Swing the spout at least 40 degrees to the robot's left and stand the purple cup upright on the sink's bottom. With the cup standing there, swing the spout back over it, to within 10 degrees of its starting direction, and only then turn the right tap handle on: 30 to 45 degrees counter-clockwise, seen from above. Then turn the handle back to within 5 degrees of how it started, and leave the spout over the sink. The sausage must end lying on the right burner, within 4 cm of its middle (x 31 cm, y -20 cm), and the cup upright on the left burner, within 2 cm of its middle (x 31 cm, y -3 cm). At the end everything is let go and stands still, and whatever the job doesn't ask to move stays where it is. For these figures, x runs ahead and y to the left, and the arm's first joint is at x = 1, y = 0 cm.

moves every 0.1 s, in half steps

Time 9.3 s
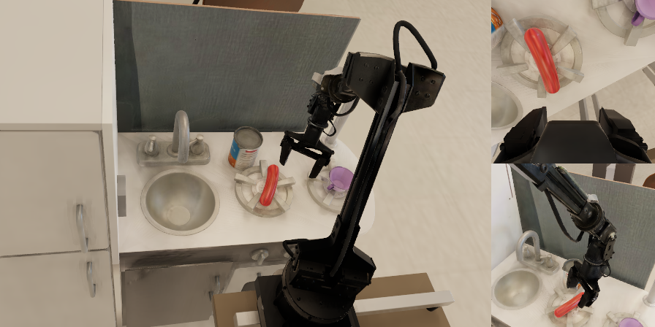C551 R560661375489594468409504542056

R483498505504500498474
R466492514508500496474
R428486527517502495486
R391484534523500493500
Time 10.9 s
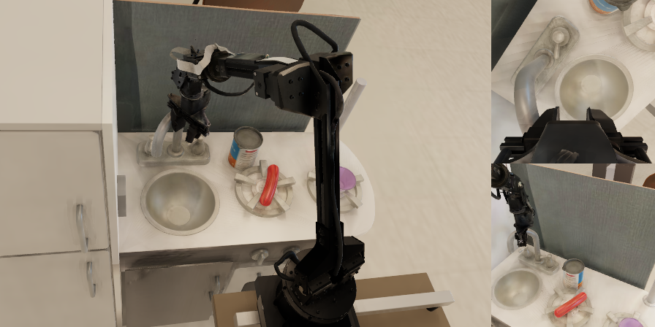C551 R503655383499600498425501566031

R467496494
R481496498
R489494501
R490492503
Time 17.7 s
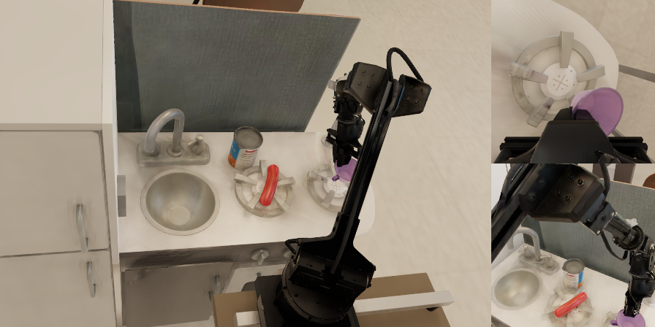C551 R589670389518591463455541579005

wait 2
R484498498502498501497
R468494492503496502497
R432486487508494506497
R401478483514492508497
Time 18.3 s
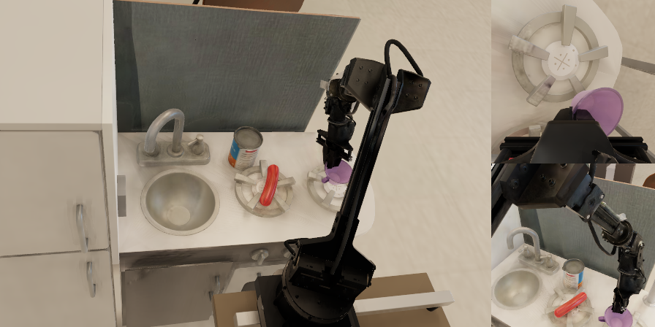C551 R580669386515592465453538580005

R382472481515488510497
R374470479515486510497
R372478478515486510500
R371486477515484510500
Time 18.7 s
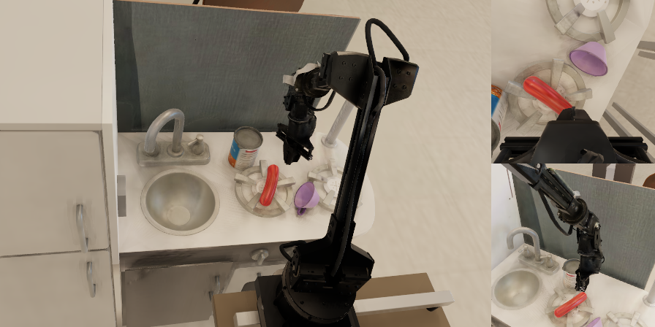C551 R555664381510596476445526579000

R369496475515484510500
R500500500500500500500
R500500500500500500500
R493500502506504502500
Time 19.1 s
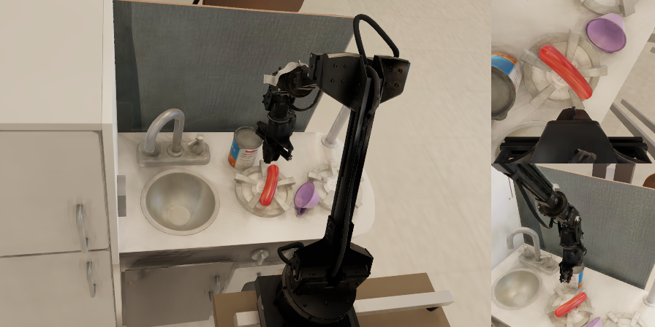C551 R547663380508597479443522579000

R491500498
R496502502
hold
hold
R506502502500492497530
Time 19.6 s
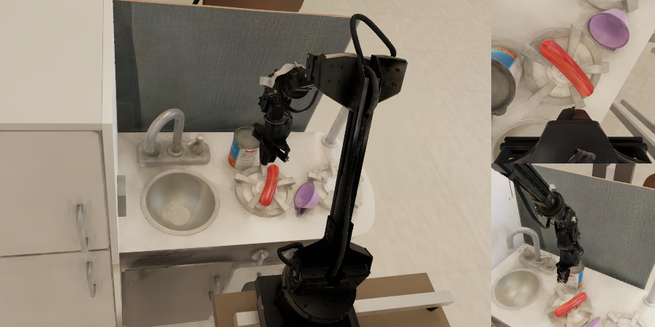C551 R546664379508598480442521579005

R513504500499484494530
R533506500496466489520
R547508499491448483500
R555512498485444480500
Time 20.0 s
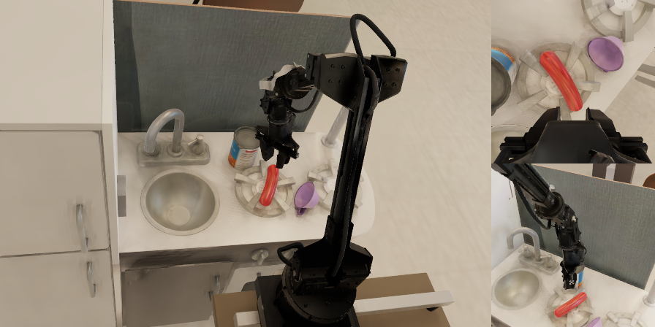C551 R551664380521596482424528559030

R561516497482440478500
R562522496479442478500
R561522494475442480500
R561524494472448480500
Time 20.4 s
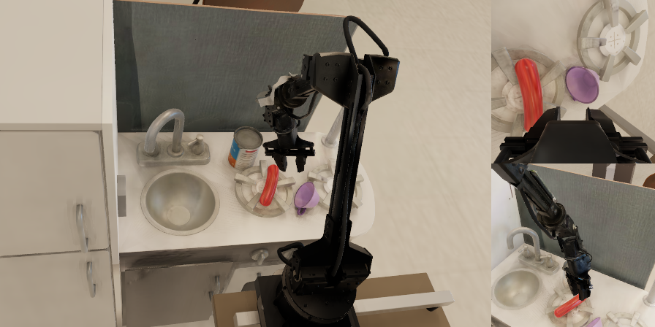C551 R562667380543589483412545516030

R558524495472454480500
R543520494478468485500
R531514494485482490500
R520506498491492495500
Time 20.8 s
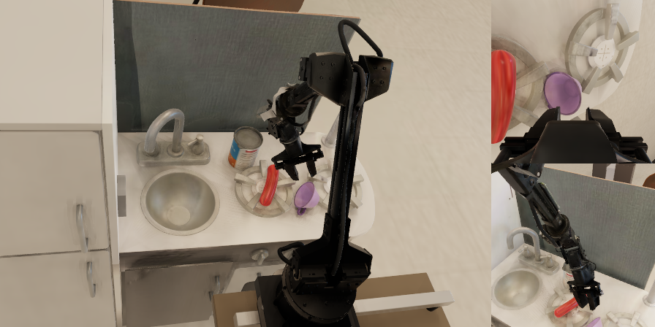C551 R568670379553583482415553493030

R513502500
R510502500
R507500501
R509500502
R510500500
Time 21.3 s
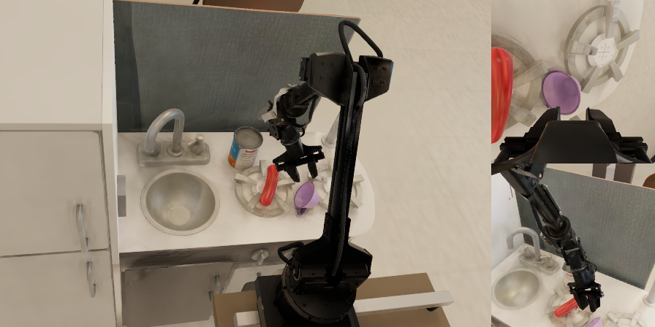C551 R569671379553582481415553492030

R507500498
hold
hold
hold
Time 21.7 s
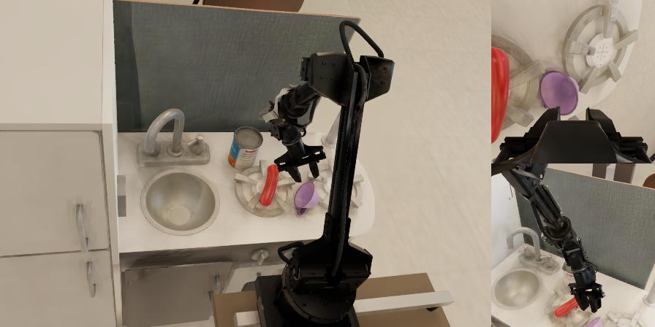C551 R569671379554582481416553492030

R511514499
R523526493
R530536488
R531540489
